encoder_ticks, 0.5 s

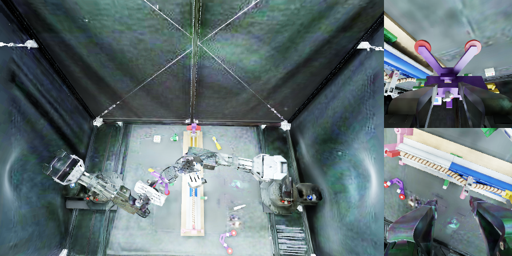R joints -10 23 -29 17 96 -27, 17 0 230, -29 -2 -96, 90 34 -28, 42. L joints -25 -10 38 45 67 71, 20 154 151, 57 -30 -76, 46 89 -1, 30. Camera -208 17 1216, 45 -1 -89, 2 -100 2
1936,2306,1724,2240,3143,1739,42,1761,1936,2478,2557,2808,2859,30

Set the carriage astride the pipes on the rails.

1944,2288,1731,2268,3132,1818,42,1685,2000,2416,2617,2875,2787,0
